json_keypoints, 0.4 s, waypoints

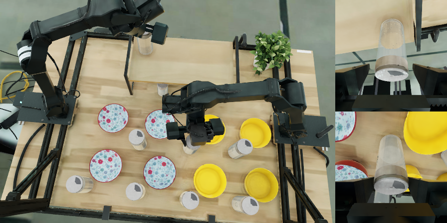R -103 -75 118, -50 -9 -86, 18 -98 0, 56. L 242 129 252, 52 -13 -84, 23 97 -1, 79. Camera -272 15 926, 32 1 -95, 8 -100 2
{"right": {"points": [-43.5, -64.8, 221.7, -110.0, -38.2, 118.3, -96.6, -112.5, 118.1]}, "left": {"points": [179.3, 145.5, 353.5, 253.0, 177.4, 251.7, 230.4, 81.5, 252.9]}}

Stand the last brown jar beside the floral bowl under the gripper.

{"right": {"points": [-44.2, -62.7, 212.9, -113.3, -26.1, 109.1, -92.4, -123.7, 108.8]}, "left": {"points": [183.9, 143.8, 348.4, 250.9, 145.3, 247.3, 242.7, 110.5, 247.7]}}
